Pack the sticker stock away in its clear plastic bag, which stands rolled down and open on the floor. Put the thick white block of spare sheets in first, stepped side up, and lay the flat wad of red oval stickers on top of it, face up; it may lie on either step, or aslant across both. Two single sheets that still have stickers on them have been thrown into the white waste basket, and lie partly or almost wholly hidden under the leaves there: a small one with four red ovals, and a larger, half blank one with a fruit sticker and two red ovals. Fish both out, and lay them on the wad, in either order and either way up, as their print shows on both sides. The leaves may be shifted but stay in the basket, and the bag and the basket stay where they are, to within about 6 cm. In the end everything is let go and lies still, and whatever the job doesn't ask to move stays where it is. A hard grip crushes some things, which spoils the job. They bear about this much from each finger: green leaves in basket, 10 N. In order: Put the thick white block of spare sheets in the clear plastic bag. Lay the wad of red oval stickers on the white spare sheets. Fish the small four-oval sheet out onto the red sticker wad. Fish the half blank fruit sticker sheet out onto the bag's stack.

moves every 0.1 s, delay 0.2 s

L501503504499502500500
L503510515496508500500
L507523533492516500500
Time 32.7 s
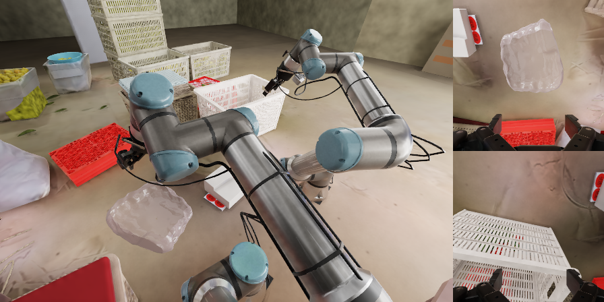C540 R552610496462587533435500424087 L437606363462586534434500425087

L514538553487527500500
L523554572482538500500
L534569586479547500500
L547582596476556500500
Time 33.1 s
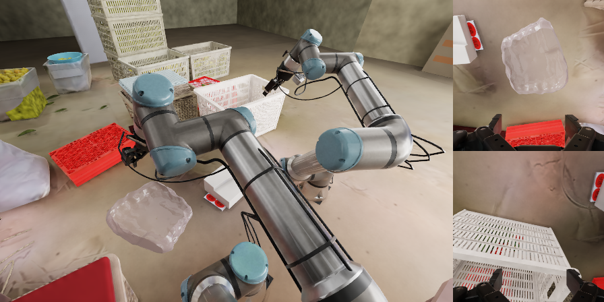C540 R552610496462587533435500424087 L439612372467588533423495437087

L541567575481545499500
L551574576480549499500
L561581574479553499500
L551566557483543499500
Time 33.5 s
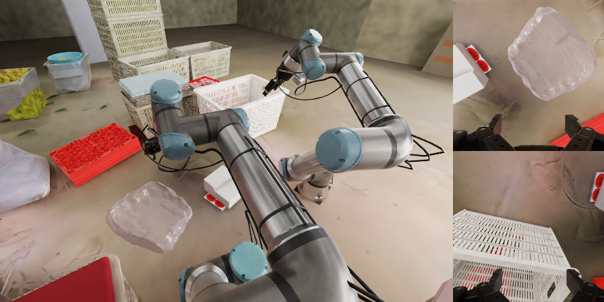C540 R552610496462587533435500424087 L447628390479593528405487470087

L561575557482548499500
L569580553482551498500
L578586550481555498500
L581587543481555497500
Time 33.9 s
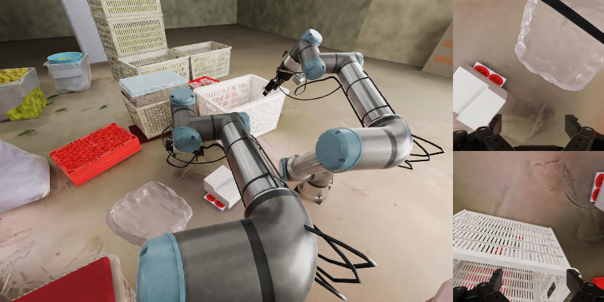C540 R552610496462587533435500424087 L460645406489597520402487511087

L577581534483551497500
L566569524486543497500
L550552515489532498500
L533534508493521499500
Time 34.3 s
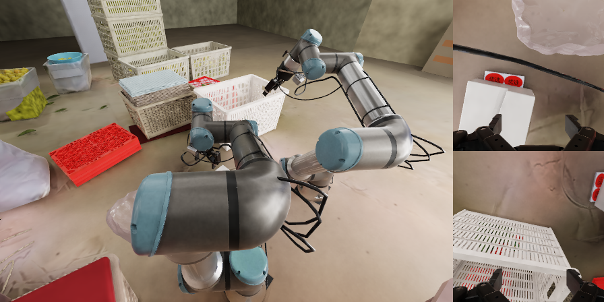C540 R552610496462587533435500424087 L479665417497600507416494554087

L519520504496512499500
L510511502498507500500
L505505501499503500500
L503503500
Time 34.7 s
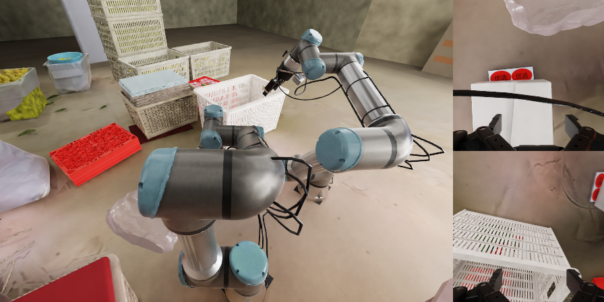C540 R552610496462587533435500424087 L488675420500600501430499571087

L501502500
hold
hold
hold
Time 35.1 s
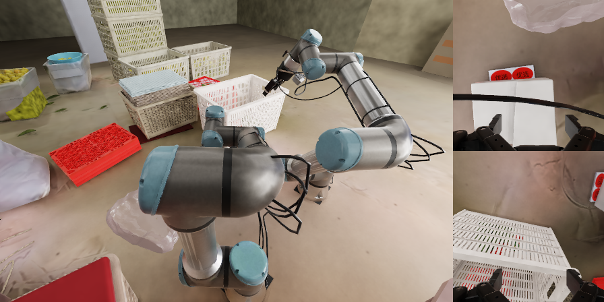C540 R552610496462587533435500424087 L489676420500600500431500572087

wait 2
L499512502
L498538504
L496564504
L495570502
L496556500
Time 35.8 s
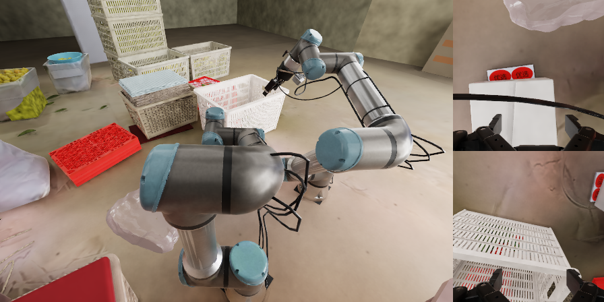C540 R552610496462587533435500424087 L489679421499600500431500572087

L497537499
L498521499
L499510499
L499505500
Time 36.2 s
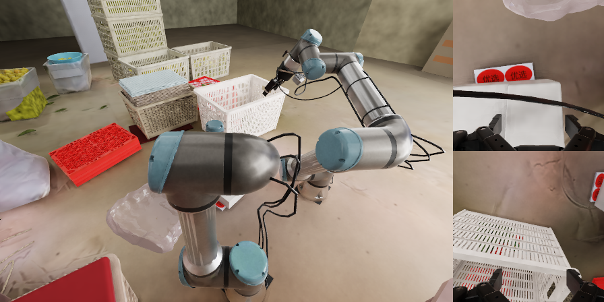C540 R552610496462587533435500424087 L488693421499600500431500572087

hold
hold
hold
L500498500
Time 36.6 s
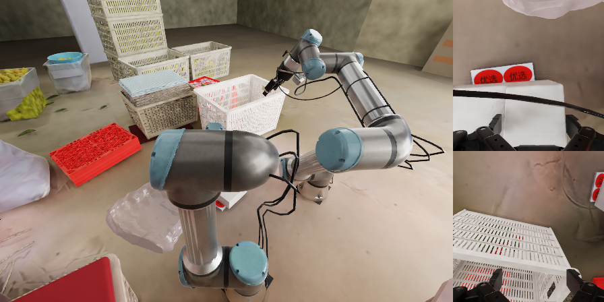C540 R552610496462587533435500424087 L488696421499600500431500572087

L500498500
L501498500
L501498500
L501498501
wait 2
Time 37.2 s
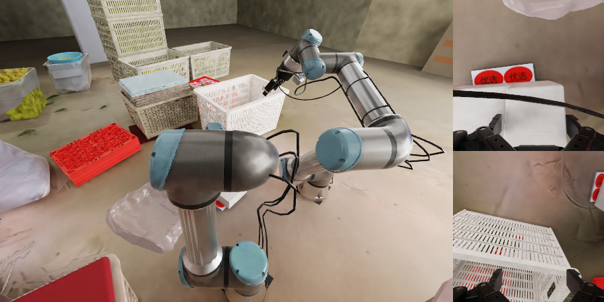C540 R552610496462587533435500424087 L488695421499600500431500572087

hold
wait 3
L500500500500501500460
L499500500500501500460
L499500500500501500460
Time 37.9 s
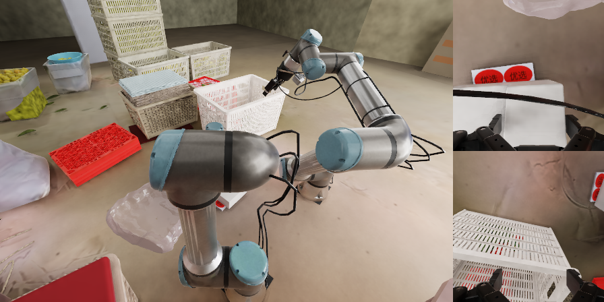C540 R552610496462587533435500424087 L488695421500600500431500572087

hold
L500501499500500500460
L500501499500500500460
L500501499500500500460
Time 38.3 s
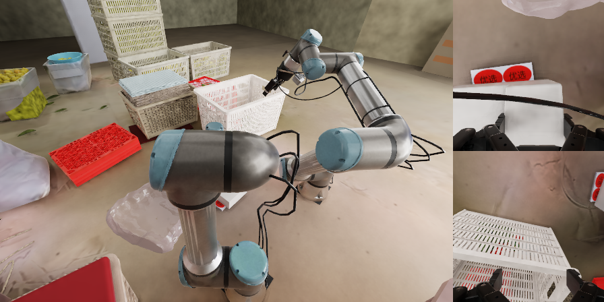C540 R552610496462587533435500424087 L488695421499600500431499573076

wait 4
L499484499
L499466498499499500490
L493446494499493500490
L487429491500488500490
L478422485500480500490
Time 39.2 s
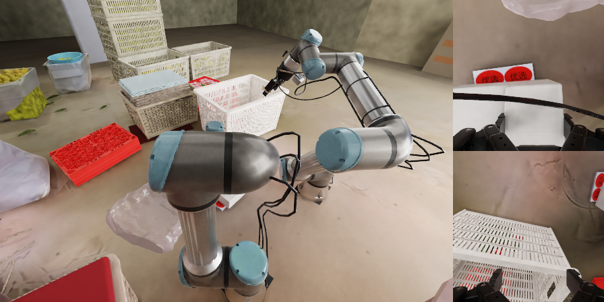C540 R552610496462587533435500424087 L488692421499600500431500573076

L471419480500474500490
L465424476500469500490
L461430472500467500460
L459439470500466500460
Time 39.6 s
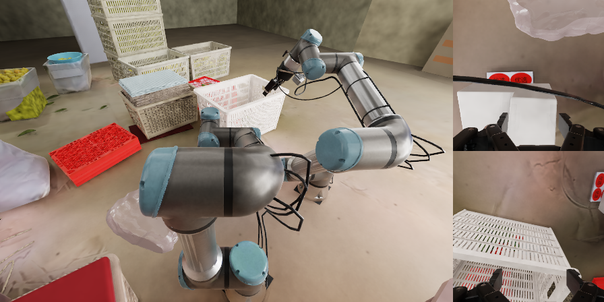C540 R552610496462587533435500424087 L483675418499600500422500562070

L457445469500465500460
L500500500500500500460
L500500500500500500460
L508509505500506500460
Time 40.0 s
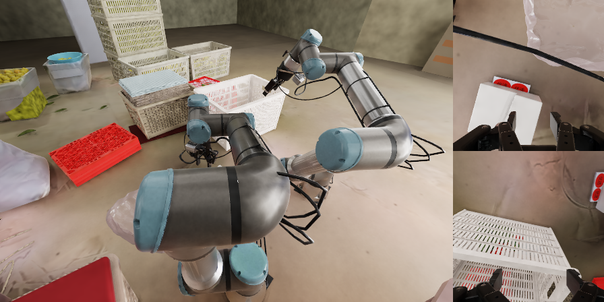C540 R552610496462587533435500424087 L473658411500600500407500537046

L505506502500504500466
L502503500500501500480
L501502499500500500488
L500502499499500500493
